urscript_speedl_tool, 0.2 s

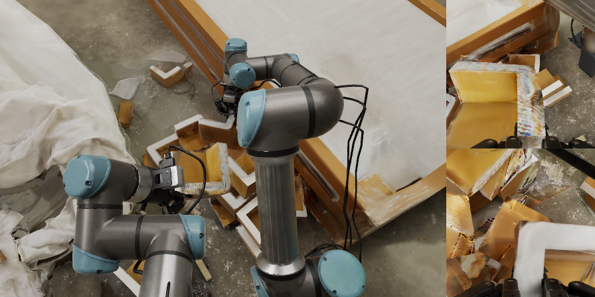R 31 1063 762, -4 95 -32, -97 4 23, 23. L -92 758 333, 45 85 28, 12 26 -96, 21. Camera 1257, 0 86 51, 100 0 0

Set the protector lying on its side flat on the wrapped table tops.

speedl(in_tool([0.080, 0.004, -0.157, 0.00, 0.00, 0.00]), a=5) # right
rq_move(255) # right
speedl(in_tool([0.000, 0.000, 0.000, 0.00, 0.00, 0.00]), a=5) # left
rq_move(255) # left
